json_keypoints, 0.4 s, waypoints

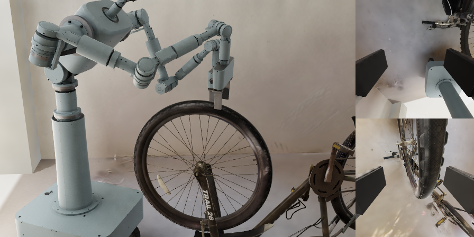R 600 -37 1035, -7 18 -98, 7 98 17, 88. L 450 405 887, -1 0 -100, 1 -100 0, 88. Camera 1006 -1674 1570, -32 88 -34, 94 35 0
{"right": {"points": [608.1, -58.8, 1152.9, 596.7, -90.5, 1025.7, 603.9, 15.7, 1044.5]}, "left": {"points": [451.0, 405.5, 1007.5, 450.2, 351.3, 887.6, 449.0, 459.1, 887.3]}}

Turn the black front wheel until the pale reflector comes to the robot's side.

{"right": {"points": [588.7, -120.2, 1211.3, 553.4, -153.0, 1088.9, 564.4, -47.1, 1104.7]}, "left": {"points": [451.1, 405.5, 1007.2, 450.1, 351.9, 887.3, 449.0, 458.6, 887.1]}}
